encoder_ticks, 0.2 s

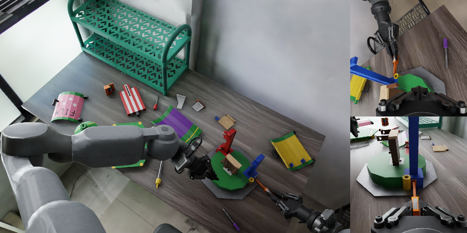R joints -11 42 -65 68 54 17 -34, 505 -74 29, 25 84 -49, 96 -28 0, 13. L joints 22 -27 39 -107 5 -1 36, 414 105 116, 24 -64 -73, -81 28 -51, 2. Camera 62 53 1073, 43 28 -86, 54 -84 0
1923,2526,1307,2826,2658,2246,1661,13,2293,1740,2491,835,2104,2041,2455,2

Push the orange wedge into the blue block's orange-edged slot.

1923,2526,1307,2826,2658,2246,1661,0,2319,1755,2472,878,2008,2016,2426,2
